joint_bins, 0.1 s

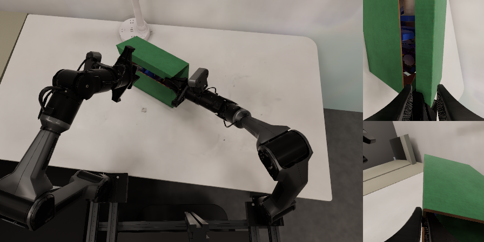R joints 27 110 -60 -41 -53 44, 362 89 206, 41 91 -4, 86 -40 -31, 2. L joints -13 72 -68 -14 54 -72, 335 183 284, 64 -30 -71, 65 -29 71, 23. Camera -23 2 878, 34 4 -94, 12 -99 0

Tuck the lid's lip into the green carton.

127 129 128 127 127 120 0 127 132 129 127 123 128 61
